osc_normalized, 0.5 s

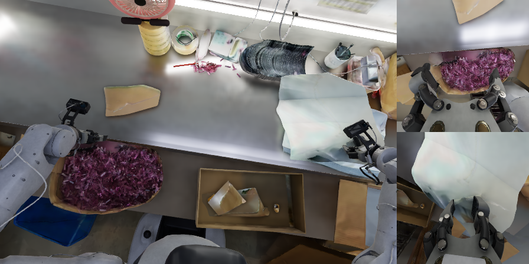R 527 -540 189, 39 11 -91, 59 -79 16, 40. L 404 440 151, 26 0 -96, -4 -100 -1, 120. Camera 300 59 1071, 19 -3 -98, 16 -98 6

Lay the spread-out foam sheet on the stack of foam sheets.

[-0.132, -0.325, -0.267, -0.034, -0.004, -0.103, 1.00, 0.000, 0.000, 0.000, 0.000, 0.000, 0.000, -1.00]
